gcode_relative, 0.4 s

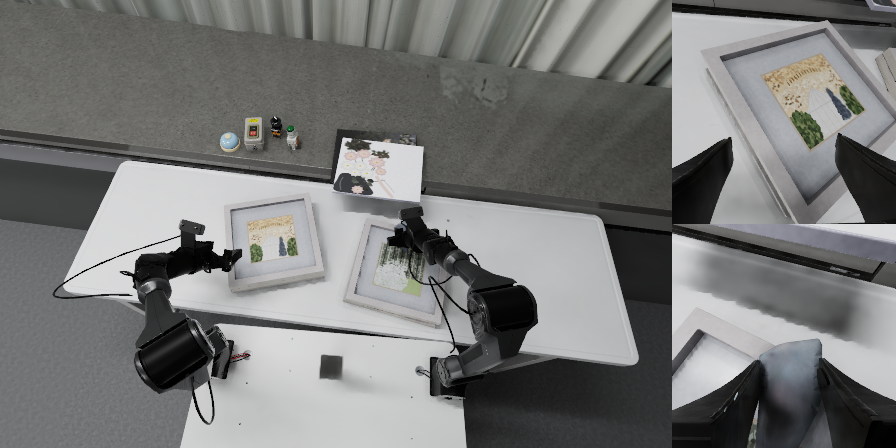R 378 -183 62, 65 19 -74, 28 -96 0, 40. L 246 303 131, 60 -37 -71, -28 -93 24, 85. Camera -110 6 1001, 46 1 -89, 7 -100 2

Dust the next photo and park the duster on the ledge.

T1 G91 G1 X-40.8 Y7.2 Z-4.3 A0.1 B0.3 C3.1 S0.0
T2 G91 G1 X0.0 Y0.0 Z0.0 A0.0 B0.0 C0.0 S85.2
